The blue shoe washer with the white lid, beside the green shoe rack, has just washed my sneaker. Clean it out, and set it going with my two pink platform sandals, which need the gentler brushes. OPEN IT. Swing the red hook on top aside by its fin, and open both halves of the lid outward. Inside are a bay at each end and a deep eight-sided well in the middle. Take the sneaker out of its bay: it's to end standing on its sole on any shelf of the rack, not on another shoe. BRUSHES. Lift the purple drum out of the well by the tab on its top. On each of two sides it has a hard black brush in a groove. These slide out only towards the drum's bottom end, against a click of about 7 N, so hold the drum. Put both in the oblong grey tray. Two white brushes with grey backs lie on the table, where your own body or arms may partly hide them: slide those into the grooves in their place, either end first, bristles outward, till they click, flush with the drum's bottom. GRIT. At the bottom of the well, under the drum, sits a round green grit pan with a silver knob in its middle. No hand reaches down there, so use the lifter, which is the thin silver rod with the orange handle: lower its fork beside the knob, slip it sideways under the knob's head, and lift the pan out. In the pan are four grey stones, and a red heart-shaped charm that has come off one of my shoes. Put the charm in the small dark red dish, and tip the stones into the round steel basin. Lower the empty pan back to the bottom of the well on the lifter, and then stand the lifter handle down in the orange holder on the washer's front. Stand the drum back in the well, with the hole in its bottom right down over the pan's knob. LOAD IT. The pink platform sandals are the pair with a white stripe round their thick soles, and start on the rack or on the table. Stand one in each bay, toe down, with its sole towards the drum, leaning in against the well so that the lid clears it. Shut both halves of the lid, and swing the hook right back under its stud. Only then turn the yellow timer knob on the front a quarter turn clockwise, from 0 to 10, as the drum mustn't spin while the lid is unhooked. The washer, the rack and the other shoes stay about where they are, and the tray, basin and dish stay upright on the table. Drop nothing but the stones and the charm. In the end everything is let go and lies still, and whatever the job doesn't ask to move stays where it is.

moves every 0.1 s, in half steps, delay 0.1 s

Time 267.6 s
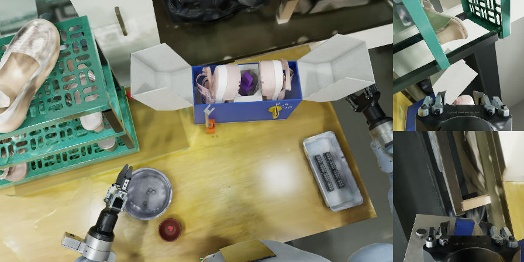C574 R619743368468513594480596480057e640715207 L457733296533488594532408477050e436705145

L512522564496490465500e549574538
L513522562496490465500e555572539
L513520562496490463500
L513522562496492463500
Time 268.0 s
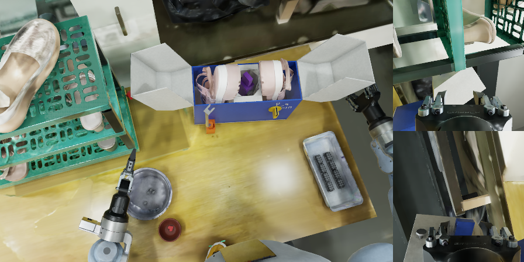C574 R619743368468513594480596480057e640715207 L459738309522484596509402482050e445718152

L513524562494492463500
L508514538496494478500
L509510534497496482500
L505516539496494478500
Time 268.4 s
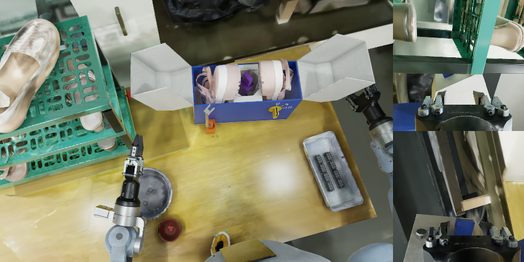C574 R619743368468513594480596480057e640715207 L460741318514484598490402485050e453726159

L511514539499496477500
L506512521498498487500
L503510518498498491500
L504508520497496489500
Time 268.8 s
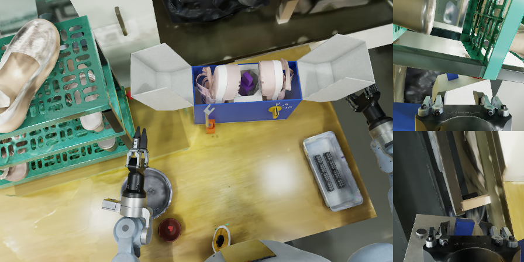C574 R619743368468513594480596480057e640715207 L461743323510483598479403485050e457730163

L506510521497498489500
L506506516498498491500
L502508515498498491500
L504506514498498491500
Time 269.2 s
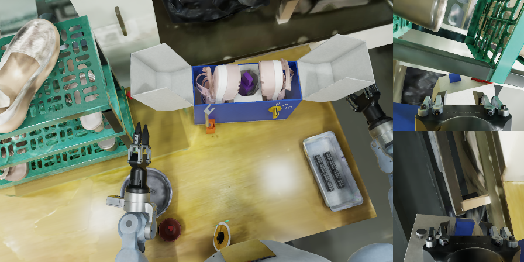C574 R619743368468513594480596480057e640715207 L462744327506483598472405486050e460732166

L503508511498498493500
L505506512500498494500e488502511
L503508511499500496500e482500511
L505504506
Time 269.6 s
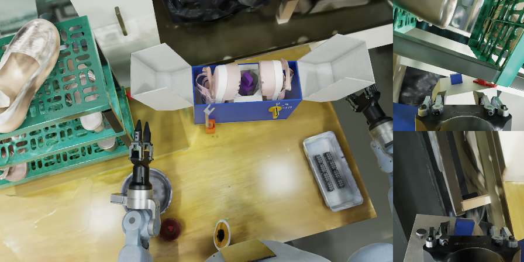C574 R619743368468513594480596480057e640715207 L462745329505483598468406486050e460733168

hold
L502504501
hold
hold
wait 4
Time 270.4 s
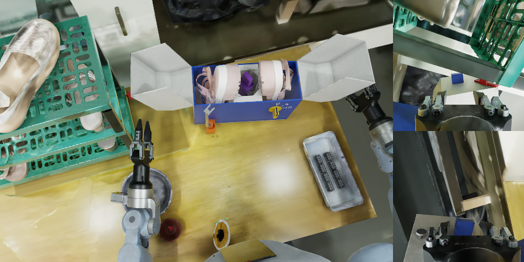C574 R619743368468513594480596480057e640715207 L462745329505484599468406486050e459734170

hold
L504496530
L507492561
L506486558
L502490557
L497496560
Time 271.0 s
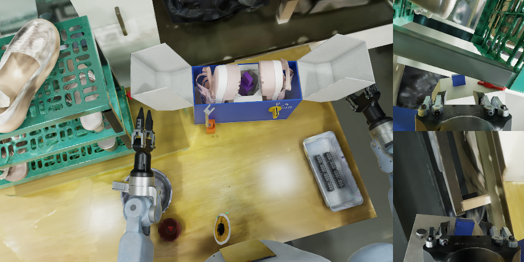C574 R619743368468513594480596480057e640715207 L463744340505484599468406487050e459736178

L496492543e482506540
L496494536e477502535
L497498537
L497494539
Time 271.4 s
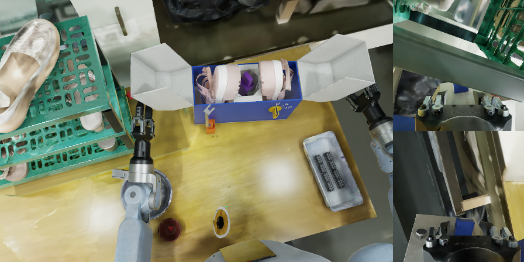C574 R619743368468513594480596480057e640715207 L463743349505484599468406486050e457738186

L496496526
L498498520
L499500518e482498520
L499500518e477496520
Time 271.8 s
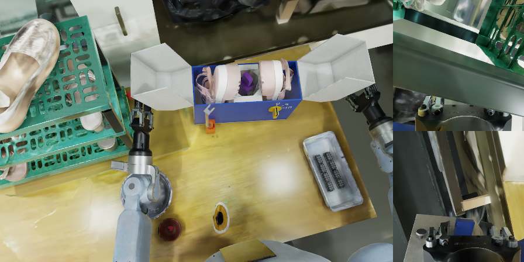C574 R619743368468513594480596480057e640715207 L462743354505484599468406486050e456738191

L500498515
L499498512
L497500512
L499500512
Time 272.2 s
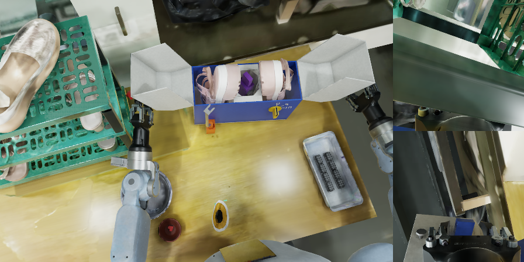C574 R619743368468513594480596480057e640715207 L461743356505484599469406486050e454738194

L501498511
L500498506e487496509
Le486496504
hold
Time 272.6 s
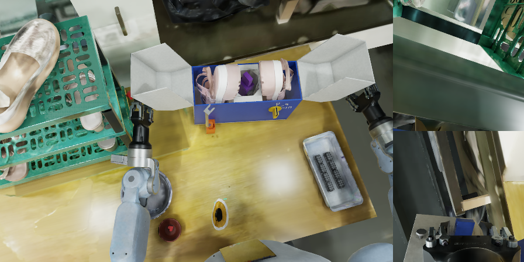C574 R619743368468513594480596480057e640715207 L461743358505484599468406486050e453738195

hold
hold
hold
R500500500500500500470 L500500500500500500478
R500500500500500500470 L500500500500500500478
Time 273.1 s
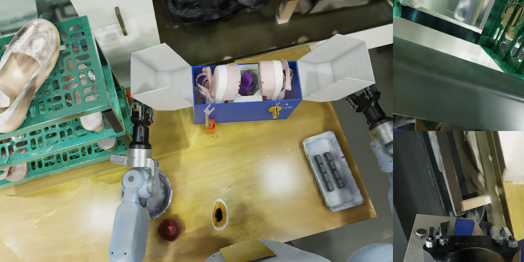C574 R619743368468513594480596480048e640715207 L461743358505484599468406486044e452737195

R500500500500500500480 L500500500500500500484
R498502499500500500492 L502506501498500499493
R498502499500500500492 L502506501498500499493
R498502499500500500492 L502506501498500499493
R494478498503498484490 L502506501
R490452499506494466490 L502506501
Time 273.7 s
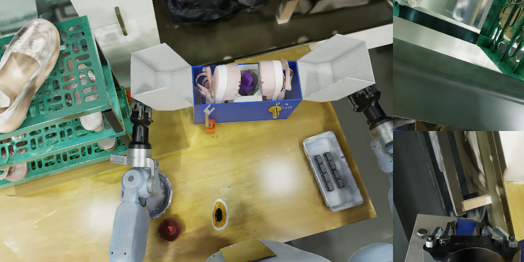C574 R619742368469513594483597481037e641714207 L461742358505483598468406485035e452737195

R482438497506490460490 L502506501
R478436498507490462490 L502506501
R470436497509490463490 L504482501495500515490
R466438496509490463490 L506458500493502531490e457484491
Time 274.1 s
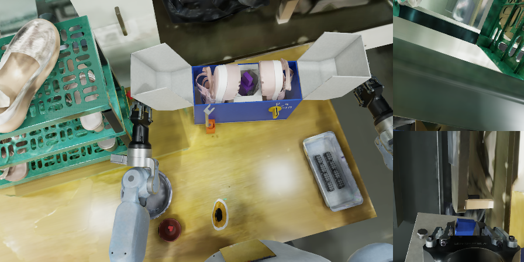C574 R616731368468519593513598485037e646708207 L461741358505485599471405487035e450737195

R459438496509488463490 L513442500495504538490e450480493
R453440497509488463490 L517438499497504539490
R449444497509488463490 L523440500497504537490
R445448496509486463490 L527440500499504537490
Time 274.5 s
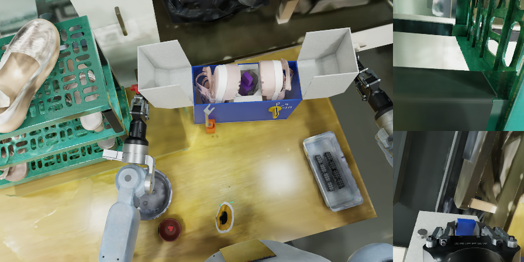C574 R610721368468524592540591491036e652701209 L464731358510493599499400493035e442733195

R441452495508486465490 L531440501499506537490
R439456494508486465490 L535440500500506535490
R437462494508484465490 L539444501502508536490
R435468493508484465490e518474530 L544444500502508536490
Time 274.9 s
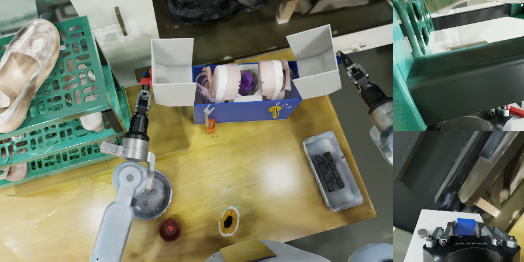C574 R599713367467528590563577500035e657695214 L469722358514499599526403495035e435729197

R437474494508486465490e517474534 L549446502503510538490e481488523
R435478493506484464504 L552448501504510537490e484490526
R435484493506484464500 L554454501502510534490
R436488491508484465500 L558456501504512537490
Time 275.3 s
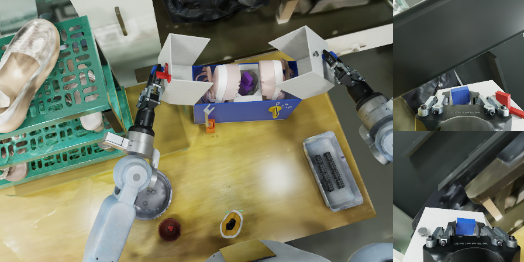C574 R588709366467532589581557510034e661687222 L477715359518504598551414494035e430726202

R436492491508484465500 L561460499504512537490
R435496493508482465500 L561466499504512537490
R435502493506482466500 L563472500504514537490
R438504492506484466500 L563476500504514535490
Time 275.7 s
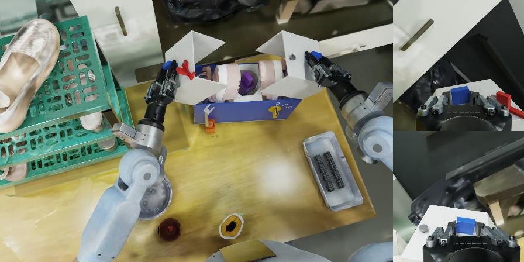C574 R577709366466536587592534521034e664676235 L487709360523509597572431489035e426723209

R440508493508482465500e504412585 L563482500506514535490e502496536
R440512493508482465500e495460567 L563486500506514535490e504498537
R443516494508482465500 L560490501504514535490
R442518493506482464500 L560494501504514537490
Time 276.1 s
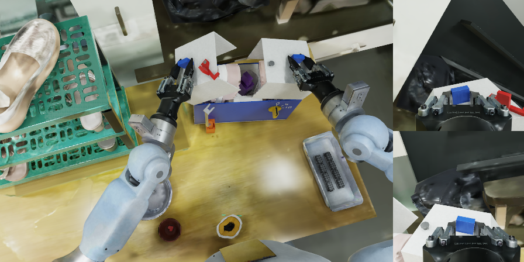C574 R566712365466540585594507534035e664669247 L499708360528513595586452481035e426721217

R464510496503490484500 L560500501504514535490
R486498498 L560502501506514535490
R496494499 L554506499505514533490
R496494499 L546508501505512526504e509496528
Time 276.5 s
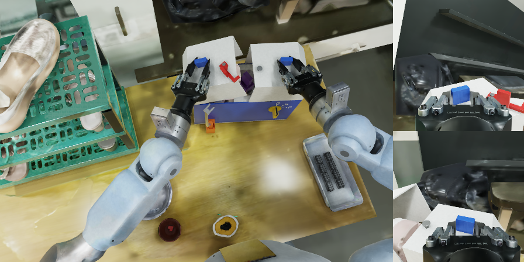C574 R562714364466542584593500538034e662678249 L510709361532518593593476472035e425719225

R496494499 L537506501504510522500e508498521
R496494499 L521502500501506511490
R496494499 L517502499502506509504
R496494499 L519504499503506511500
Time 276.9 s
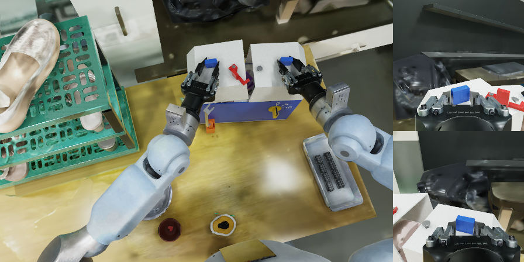C574 R562714364466542584593500538034e662677249 L515710361534520592594487468034e426718229

R496494499 L519504499503506511500
R496496499 L516504501502506509500
R496496499 L515504500502506507500
R496496499 L515504500502504507500
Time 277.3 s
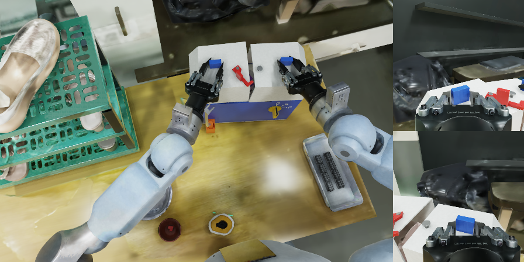C574 R562714364466542584593500538034e662677249 L518711361536521591593493465034e426717231

R496496499 L513504500502504509500
R496496499 L513502500502504507500e491482516
R496496499 L508500500e490484512
R496496499 L504498499
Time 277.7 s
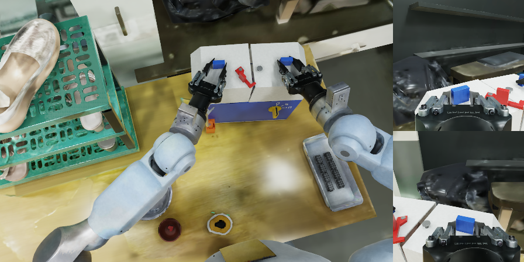C574 R562714364466542584593500538034e662677249 L520713361537522590593498463034e425715233

R496496499
R498496499
R498496499
R498496499
R498496499
R498496499
R498498501
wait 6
R499498502500500500517 L500498500500500500519
R499498502500500500517 L500498500500500500519
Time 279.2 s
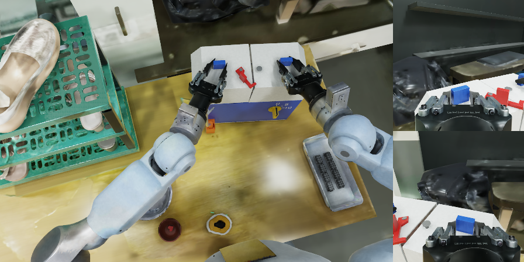C574 R561713364465542584592500538038e662678249 L520712361537522590593498462037e425715233

R504504501501502498513 L499502502498500499514
R512516501 L500506500
R513520500 L498506499
R514520502 L498506499
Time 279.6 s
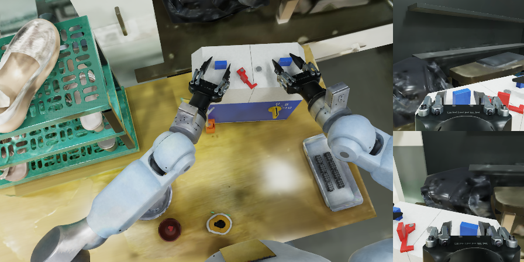C574 R560711364464540585592500539050e662677249 L520711361537522590593498462051e425715233

R514520502494502498500 L500506500
R520500481492500498500 L490500478
R524478461493500496500 L478492454
R520474460495500494500 L477490451
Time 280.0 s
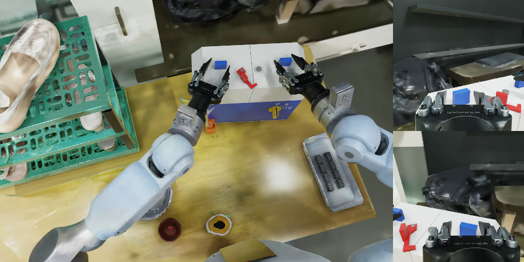C574 R561706360463541584592501540050e664666249 L518710357537522590593498462051e422714230

R496484470485490494500 L480488448
R480488477477480493500 L476484441
R492486493485488495500e491426503 L480490454
R487498496488494492500 L483490458
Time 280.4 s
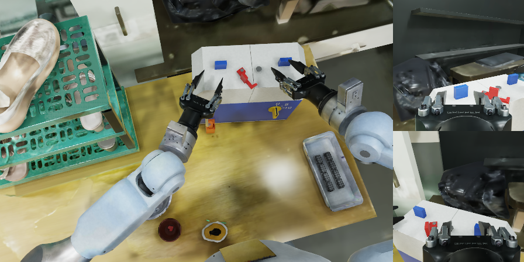C574 R555700354454548575586504550050e663641252 L514706347537521590593498462051e416711222

R464514481483490489500 L477490450
R462514480482492490500 L479490452
R461528482489496488500 L489496474e480480484
R461540484495500488500 L496504493e488486499
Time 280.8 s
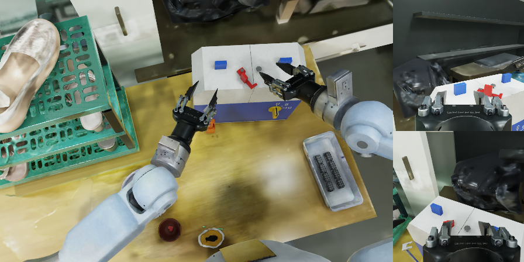C574 R545700350452557567583504556050e657629260 L510703339537521590593497462051e412708216

R463548478493500488500 L498508499
R479538486495502490500 L500508500
R490534505496502493500 L498508499
R492538514497504495500 L498508499
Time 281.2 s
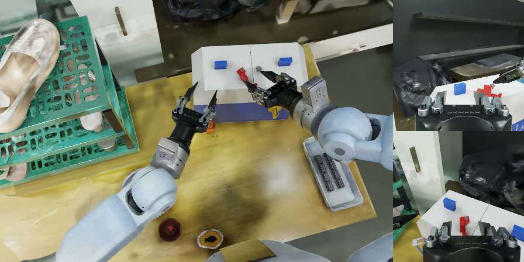C574 R536706346453560565582501558050e648619271 L510703339537521590593498462051e411707216

R498536522497506495500 L500508500
R503534518497504495500e478502531 L500508500
R505526518499504496500e484506525 L500508500e494490507
R508524517497504495500 L500508500e492488506
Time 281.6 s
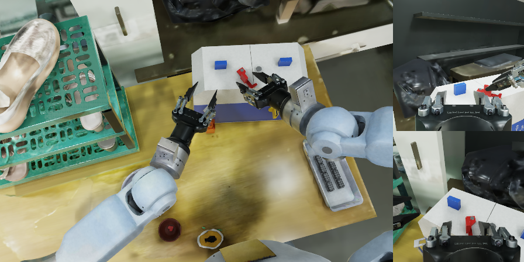C574 R533709348454560565582501557050e642617277 L510703339538521590593497462051e410706216

R508522517497504495500 L498508499
R510522515499506496500 L498508499
R511522514499506496500 L498508499
R509522513497504495500 L498508501
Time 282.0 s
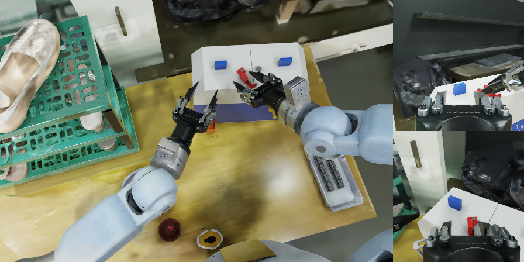C574 R531711348454561565582500557050e640617280 L510703339538521590593498462051e410705217

R510520515497504495500 L498508501
R515516513499504498500 L498506499
R516514511 L498506501
R518514510499506496500 L498506501
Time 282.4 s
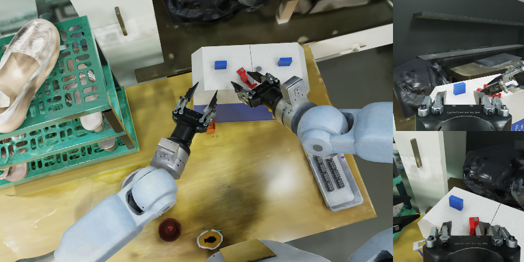C574 R531712349454560565582500557050e638617281 L510703339537522590593498462051e410705217

R516514509497506495500 L498506499
R515514506 L498506499
R516514509 L498506501
R516514509 L500506500
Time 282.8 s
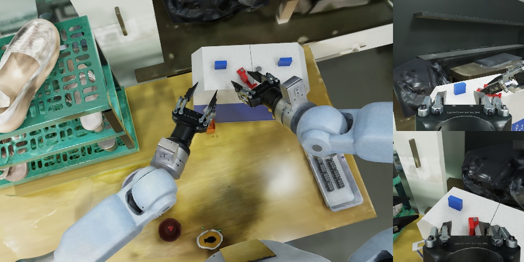C574 R531712349455561565582500557050e638616282 L510703339537522590593498462051e410705217

R516514509 L500506500
R516514509 L500506500
R516514509 L498506499
R513510506 L498506499
R510508503 L500504500
R506504502 L500504500
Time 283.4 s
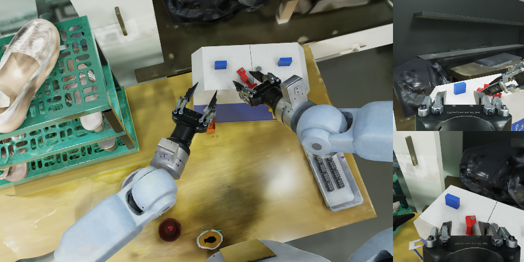C574 R532713350456562565583500556050e638617282 L510703339537522590593498462051e410705217

R503504503 L499504502
R503504503 L500504500
R504502501 L500504500
R504500501 L500504500
R503502503 L500504500
R503502503 L500504500
L500504500
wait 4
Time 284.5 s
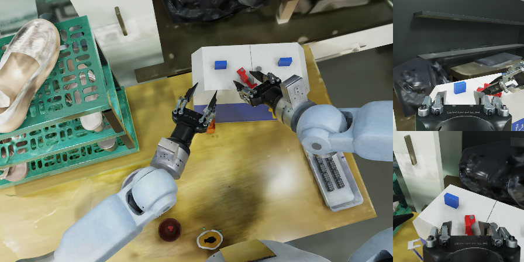C574 R532713350457562566583499555050e638617282 L510704339537522590593497462051e410705217

hold
R500500500500500500460
R500500500500500500460
R500500500500500500467
R500500500500500500486
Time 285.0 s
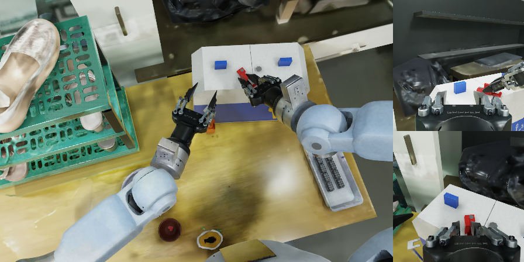C574 R533713351457562566583499555010e638617282 L510704339537522590593497462051e410705217

hold
hold
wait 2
R504500501500484500500
R506500502500468500500
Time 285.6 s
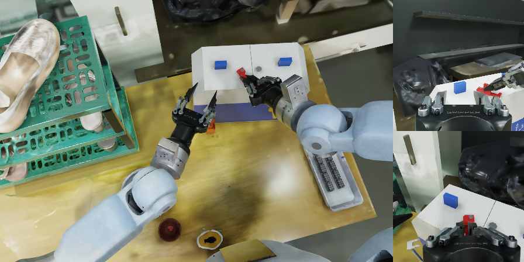C574 R533713351454562564581499559008e640617280 L510704339537522590593497462051e410705217

R508500502499464502500
R509500505500466500500
R509500505500466500500
R509500505500466500500
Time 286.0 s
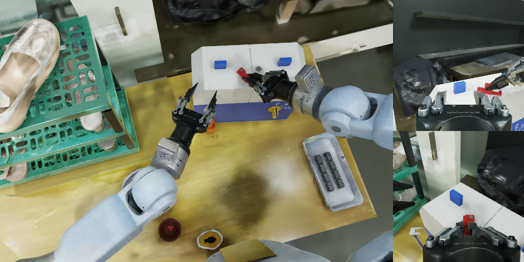C574 R534713351439562549562499579008e647620273 L510704339537522590593497462051e410705217

R510500507500466500500
R508500507500466500500e504510501
R508500507500466500500e497508510
R508500507500466500500
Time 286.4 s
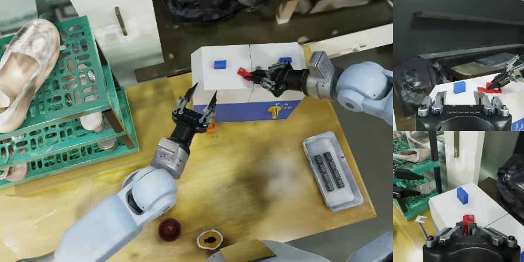C574 R535714351428562532539499592008e647622273 L510704339537522590593497462051e410705217

R508500509500466500500
R508500509500466500500
R506500508500466500500
R505500510500464500500
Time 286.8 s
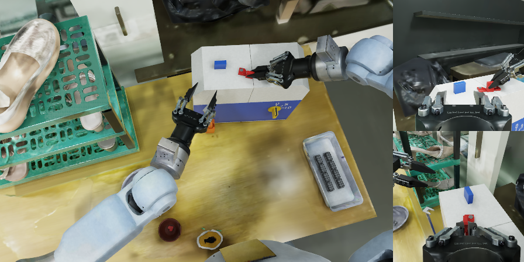C574 R536714352422562512515499599008e642621280 L510704339537522590593497462051e410705217

R505500510500464500500
R505500510501464498500
R502500507501480498500
R501500504e498508506
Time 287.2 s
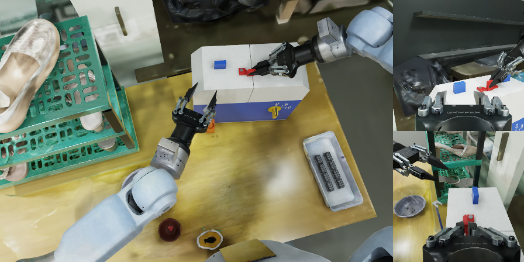C574 R537713352422562494492500600008e636622287 L510704339537522590593497462051e410705217

Re506508500
hold
hold
hold
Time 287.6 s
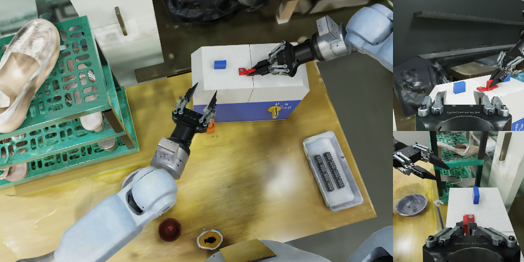C574 R537713352422562494492500600008e636622288 L510704339537522590593497462051e410705217

R499500502502500501527
R499500502500500500527
R499498502500500500520
R499498502500500500505
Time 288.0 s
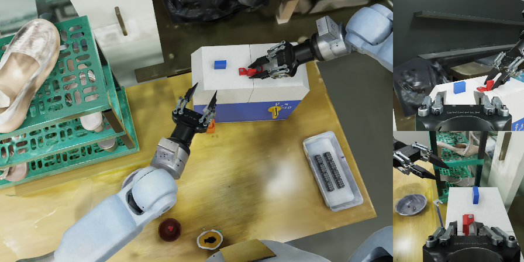C574 R537714353422562494492500600034e636622287 L510704339537522590593497462051e410705217

hold
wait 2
R523468499501504502500
R549436496503508505500
R542442494509520511500
